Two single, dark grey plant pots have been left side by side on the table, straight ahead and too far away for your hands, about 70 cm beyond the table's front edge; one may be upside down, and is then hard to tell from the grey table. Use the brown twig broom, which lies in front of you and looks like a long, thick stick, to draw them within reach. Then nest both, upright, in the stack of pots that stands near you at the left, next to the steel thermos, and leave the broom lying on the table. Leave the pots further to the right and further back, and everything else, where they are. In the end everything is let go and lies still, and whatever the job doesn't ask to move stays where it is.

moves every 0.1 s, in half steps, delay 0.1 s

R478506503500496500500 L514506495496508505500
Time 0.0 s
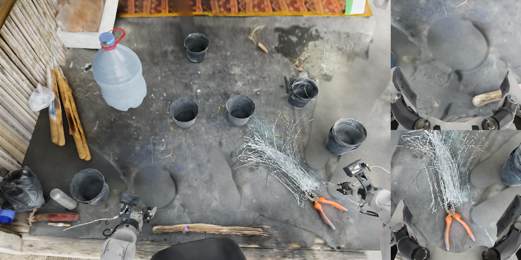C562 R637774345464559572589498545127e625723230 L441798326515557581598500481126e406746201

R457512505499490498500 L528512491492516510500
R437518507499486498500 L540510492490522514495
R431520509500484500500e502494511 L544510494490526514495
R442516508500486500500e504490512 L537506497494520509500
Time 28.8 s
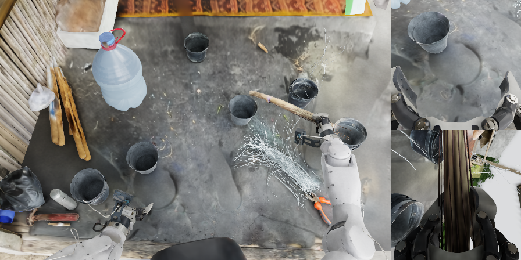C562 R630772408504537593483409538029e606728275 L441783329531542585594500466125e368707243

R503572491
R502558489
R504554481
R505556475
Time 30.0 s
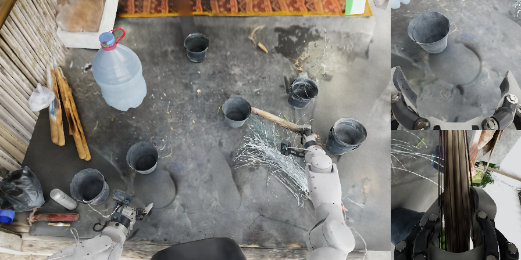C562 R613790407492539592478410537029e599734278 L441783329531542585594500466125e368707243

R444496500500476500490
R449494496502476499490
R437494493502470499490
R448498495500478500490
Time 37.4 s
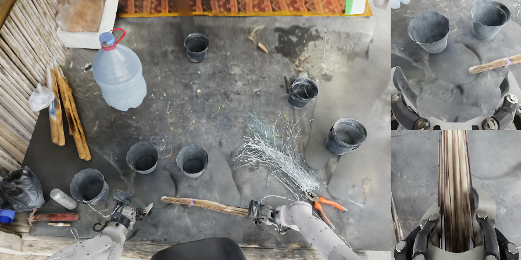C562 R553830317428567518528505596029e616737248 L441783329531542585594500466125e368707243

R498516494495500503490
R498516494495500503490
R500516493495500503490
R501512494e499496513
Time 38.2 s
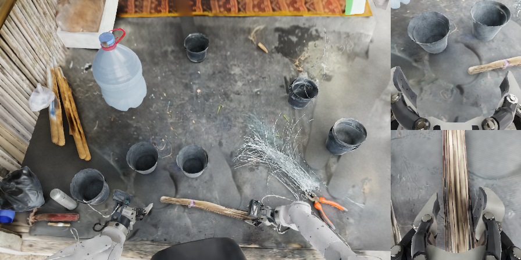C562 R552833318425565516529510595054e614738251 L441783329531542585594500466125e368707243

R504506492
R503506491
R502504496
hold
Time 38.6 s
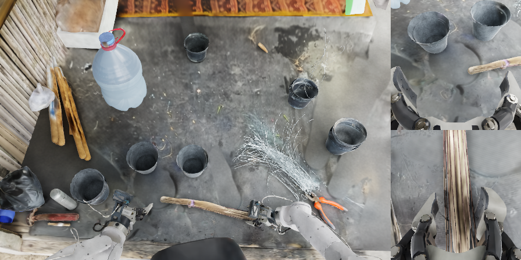C562 R553833317426565516529510595054e615737251 L441783329531542585594500466125e368707243

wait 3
R504472499
R506442498
R514412510502498499520
R520396515503498501520
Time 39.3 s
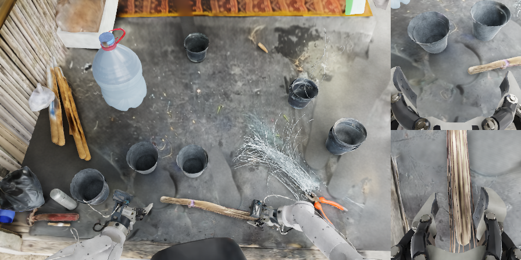C562 R555824316426566514529511595061e619732248 L441783329531542585594500466125e368707243

R531392524504500502540
R538400523503500501537
R530422523502500499540
R522440519502498499525
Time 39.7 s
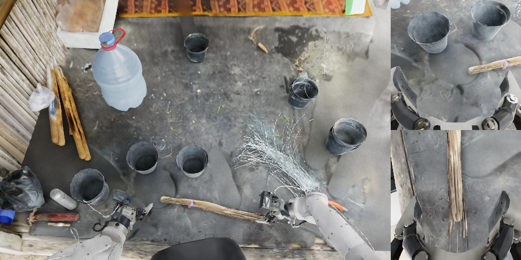C562 R562805320426566515529511595113e624723245 L441783329531542585594500466125e368707243

R510468510503498501512
R505486507
R498496501
hold
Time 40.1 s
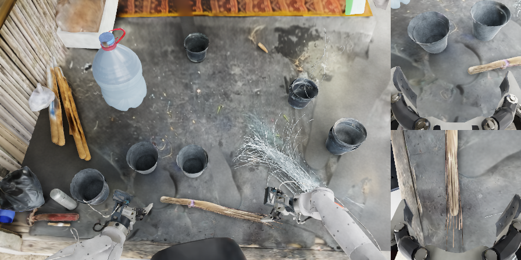C562 R563801321426566515528510595125e625721244 L441783329531542585594500466125e368708244

R498498501
R498498501
hold
L507510527493496505491
L513520554490492510491
L515500550499496506495
L514500551498496504485
L514516563491494508486
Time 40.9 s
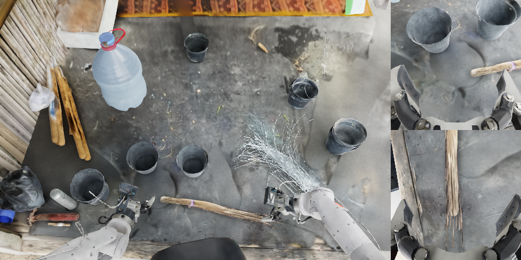C562 R563801321426565515528510595125e625721244 L443789338524552582595503470109e371715249

L522510577492494510491
L514500551496496505500
L514504551496496505486
L513518561490492510486
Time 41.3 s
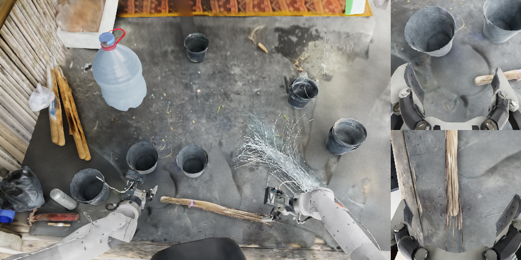C562 R563801321426565515528510595125e625721244 L445792347518557580596507473098e376721256

L521512576490492510491e545542551
L514502551496496505500e530528530
L512504553496496505486
L513516561491494508486
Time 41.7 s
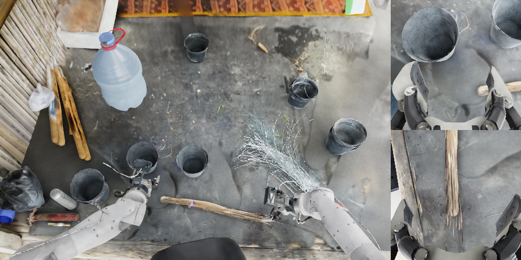C562 R563801321426565515528510595125e625721244 L448796359510565576597511477081e384727265

L522512575492492510492
L512506550496496508500
L513504547495496506486
L511514551491494508486
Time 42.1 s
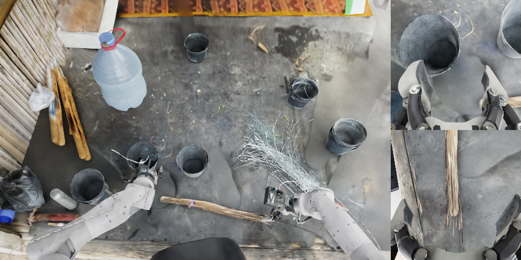C562 R563801321426565515528510595125e625721244 L450799369503570571597515481068e393730274

L517506554493496507491e550516538
L511506544495496506500e543514527
L507502534
L507502527498498504493
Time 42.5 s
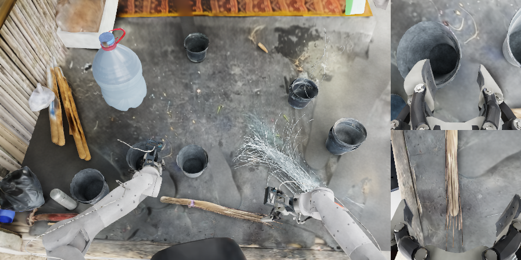C562 R563801321426565515528510595125e625721244 L452802376499573569597518482062e399731279

L507498527498498504493
L509498523498498501495
L505500518498498501500
L504500517498498504500
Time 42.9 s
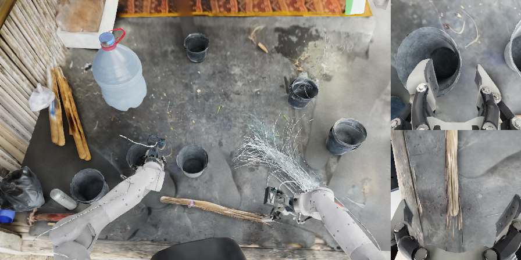C562 R563801321426565515528510595125e625721244 L453803380497574567597519483055e403731282

L507498517
L508498519
L505498514498500501500
L502494511
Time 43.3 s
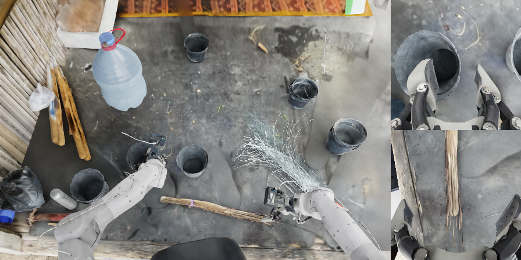C562 R563801321426565515528510595125e625721244 L453804382495575566596521484055e406731284

L503492508
L503494505
L505496504
L504496502
L503496501
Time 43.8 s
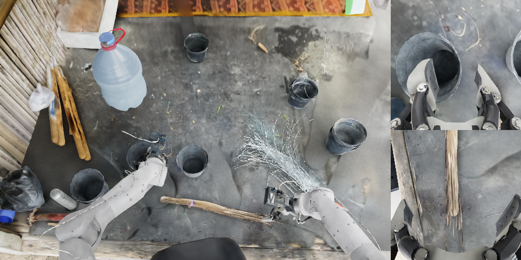C562 R563801321426565515528510595125e625721244 L454803383495575566596521484055e407731285

L501498502
hold
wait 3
L499518503500500500495
L498538504500500500495
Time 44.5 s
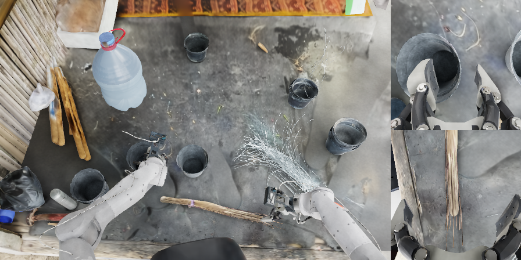C562 R563801321426565515528510595125e625721244 L454803384495575566596521483053e407731285

L496534498
L493538490497500499493
L495540493498500501494
L494542492
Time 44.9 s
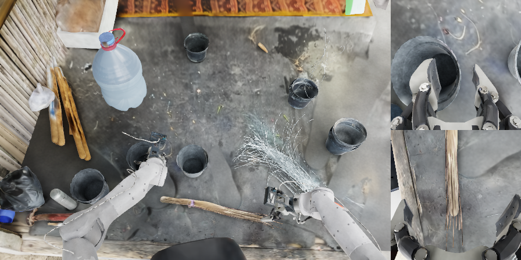C562 R563801321426565515528510595125e625721244 L453808385495574567596521483045e410733285

L497532492
L494528492497500499495
L496528491497500499495
L496528491
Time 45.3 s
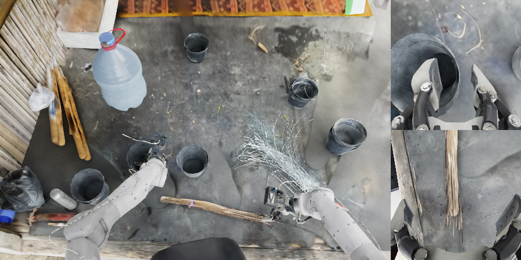C562 R563801321426565515528510595125e625721244 L453812385495574567596521483041e412734285

L497526492
L497526492
L497526492
L499520491499500498460
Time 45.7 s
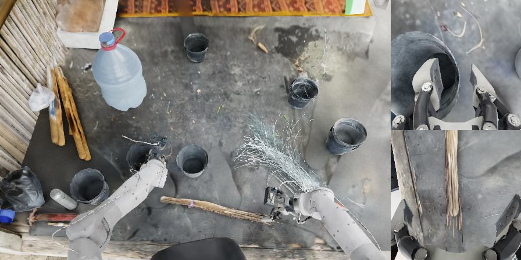C562 R563801321426565515528510595125e625721244 L453815386495574567596521483041e413735285

L498514489499498498460
L496512491497498499474
L497512492498500501494
L499512491
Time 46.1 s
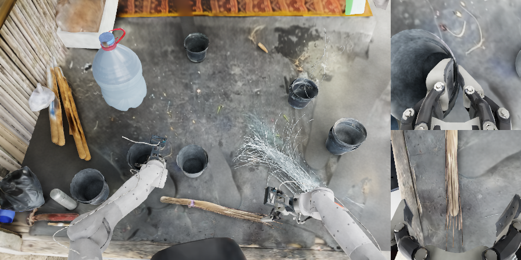C562 R563801321426565515528510595125e625721244 L452815386495574567596521483003e414736285

L498512489
L499510491
L497510492
L497510492
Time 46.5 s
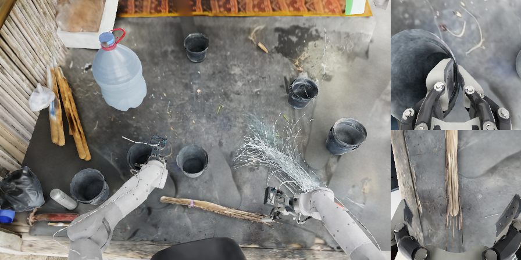C562 R563801321426565515528510595125e625721244 L453815385495574567596521483003e412735284

L497508492
L498508494
L498508494
L498508494
L498508494
L498508494
L498508494
L498508494
L498508494
L498508494
L498508494
L498482494
L498458494
L487424495500498500498
L477394501504496499498
L463386499507494500498
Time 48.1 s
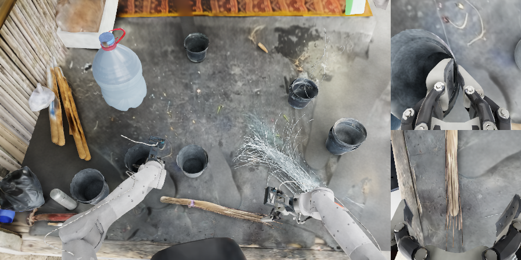C562 R563801321426565515528510595125e625721244 L449807380493577564597521485003e405732283

L454392493506492498498
L448400487506490498498
L445398487507490500498e444470471
L447402486507490500498e450472469
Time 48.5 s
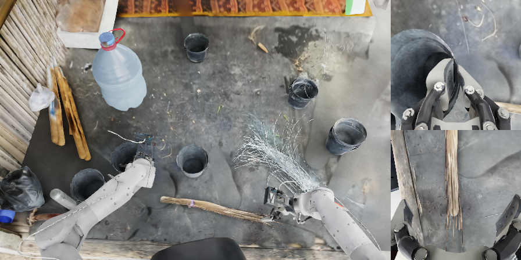C562 R563801321426565515528510595125e625721244 L438789376489576564597521492003e393724279

L449414482506490498498
L459436482503494501498
L469446490504494499498
L485460503
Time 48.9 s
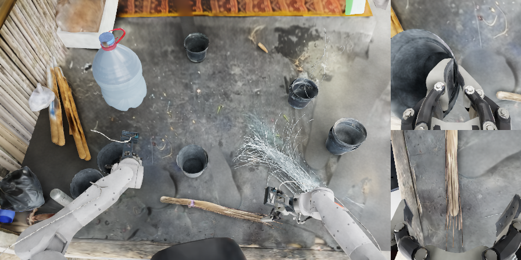C562 R563801321426565515528510595125e625721244 L429778370485576563598521498003e386720274

L495472511
L502480511
L500480510
L501480512
L501480512
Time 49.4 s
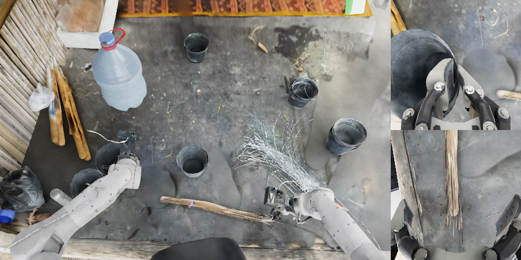C562 R563801321426565515528510595125e625721244 L429777370485576564598521498003e384719274

L500486510
L499492506
L499494503
L499496503
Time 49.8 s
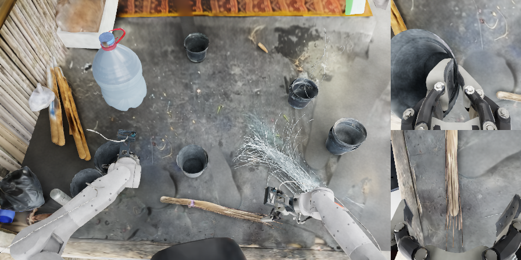C562 R563801321426565515528510595125e625721244 L429775371485575565598521499003e384718273

hold
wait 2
L474496487
L448492470499498498498
L456504472
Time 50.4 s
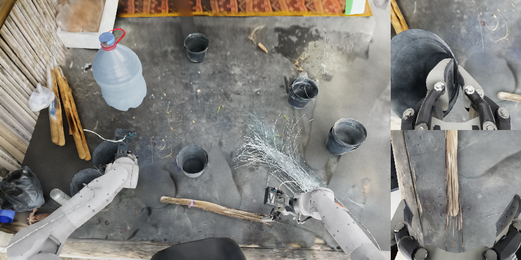C562 R563801321426565515528510595125e625721244 L423772370485574566598520500003e381716271

L460510467
L450508459496498498498
L434506453497494499498e468486442
L457506466e480496460
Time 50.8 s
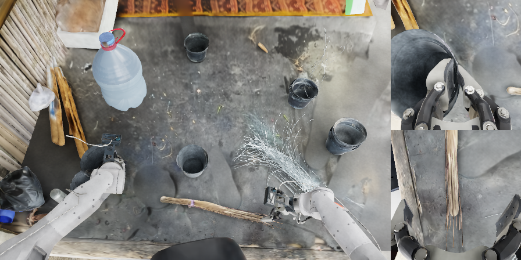C562 R563801321426565515528510595125e625721244 L413771364484574565598519502003e375712263

L459508465496498498498
L448506460
L433504456496496501498
L457508466
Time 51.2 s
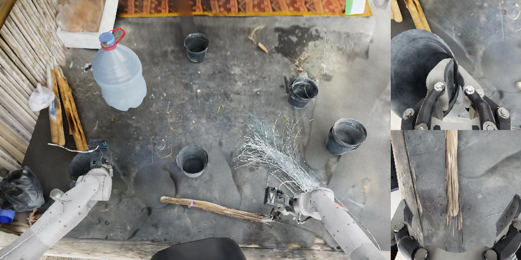C562 R563801321426565515528510595125e625721244 L403770358484575564598518503003e370708254

L461528468
L458548463496498498498
L457548462494496499498
L476560475
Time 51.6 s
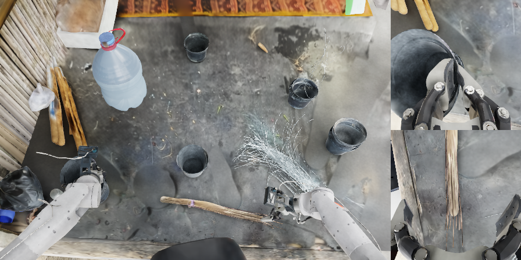C562 R563801321426565515528510595125e625721244 L395775353484575564598518505003e368704249

L490574485
L499566484
L500560486e509534499
L502556492e509536499
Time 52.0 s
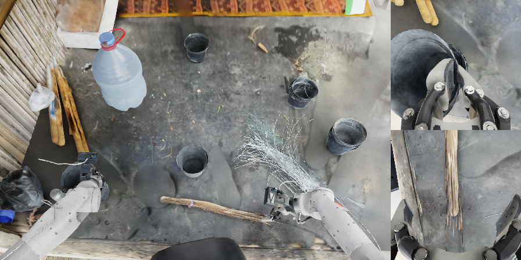C562 R563801321426565515528510595125e625721244 L394784353483574564598518505003e369707248

L503558486
L501546487
L501542487
L502538489
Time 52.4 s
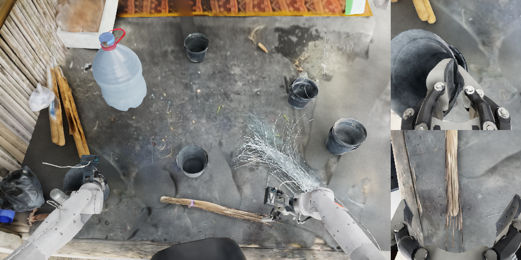C562 R563801321426565515528510595125e625721244 L394791353483575564598518505003e370712249

L501534487
L503530486
L503530486
L502530489
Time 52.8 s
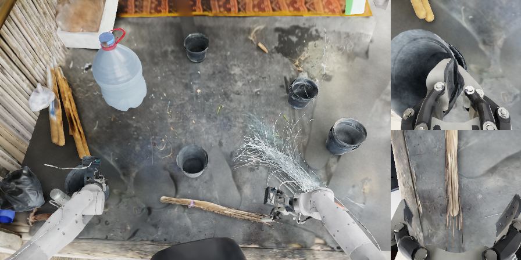C562 R563801321426565515528510595125e625721244 L394795353483575564598518505003e371714249

L501530487
L501526487
L503520486497500499538
L504516488497500499538
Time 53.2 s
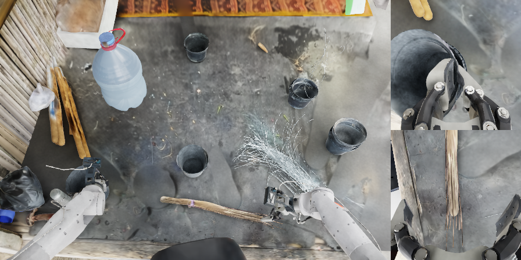C562 R563801321426565515528510595125e625721244 L394797353483575564598518505022e371715249

L504516488496500501527
L504514488496500501509
L504514488
L502510492
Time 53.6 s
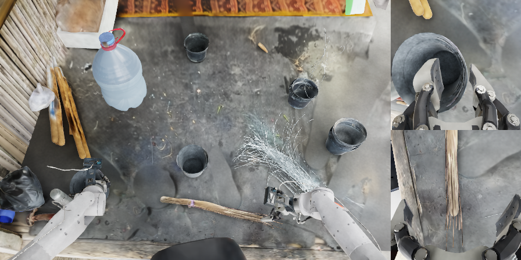C562 R563801321426565515528510595125e625721244 L394798352483575564598518505040e371716249

L503508493
L502504496
hold
hold
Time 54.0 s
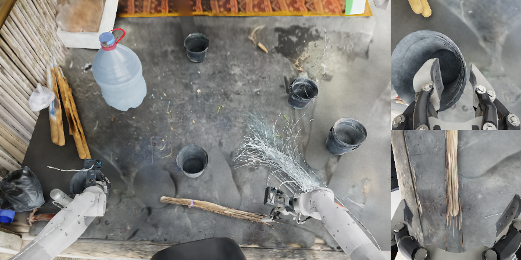C562 R563801321426565515528510595125e625721244 L394798352483576563598518505040e371715249

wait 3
L503472501
L507442500
L535422512503504501500
L566418525504510499500
L580450528506512498500
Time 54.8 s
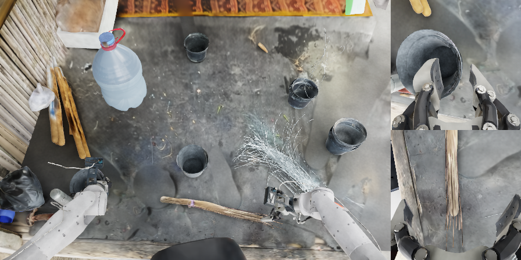C562 R563801321426565515528510595125e625721244 L401788351484577562598519502040e371713250

L576484525506512498500
L576504518502512499500
L546496517503506501500
L547496519503506501500e519530516
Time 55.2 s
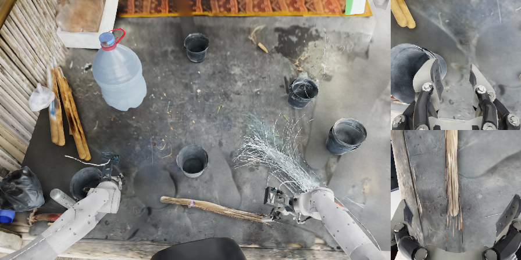C562 R563801321426565515528510595125e625721244 L415788354489576564598519495040e375719255

L558498521503508501500e525538522
L574504519503510498500
L542502512502506499500
L545498515502506499506
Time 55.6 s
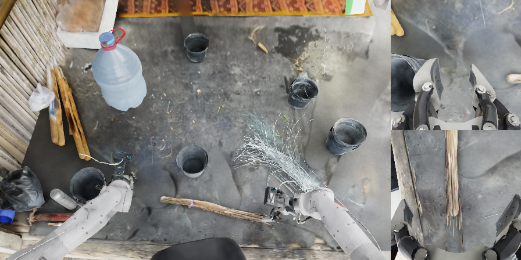C562 R563801321426565515528510595125e625721244 L426790355493576564598518489040e379724259

L558498521503508501506
L575502521503512501500
L546498517503508501500
L544498518502506499500e527524515
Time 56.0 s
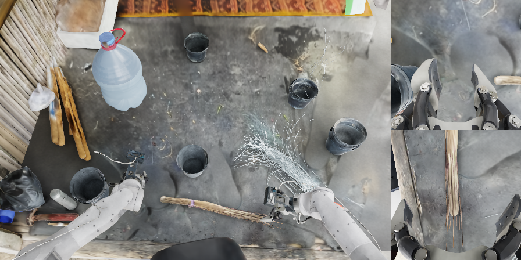C562 R563801321426565515528510595125e625721244 L439792358497576565597519483045e385730264

L556500522503508501500e536530521
L573504518502510499500
L544504511500506500500
L545496520503506501500
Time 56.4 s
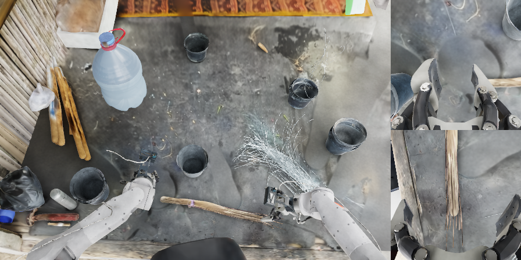C562 R563801321426565515528510595125e625721244 L450794359500576565596519478045e392734268

L556500522503508501500
L574502519503512501500
L544498518503508501500
L544496518503506501500e533516516
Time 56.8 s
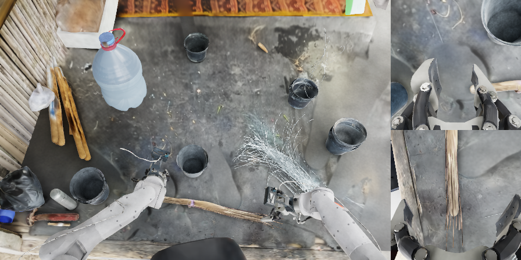C562 R563801321426565515528510595125e625721244 L461796361504576565594519472045e398737272

L556498522503508501500e542518519
L574502519502510499500
L541500518503506501500
L544498518503508501506
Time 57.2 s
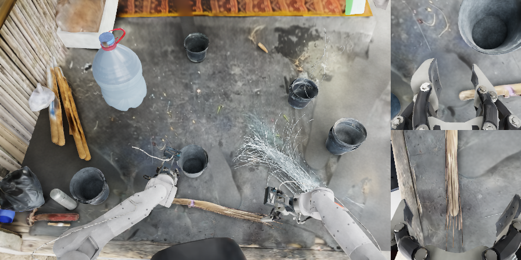C562 R563801321426565515528510595125e625721244 L473798363508576565592519466046e407740276

L557500524503508501506
L575498524503510501500
L545494520503508501500
L542496519503508501500
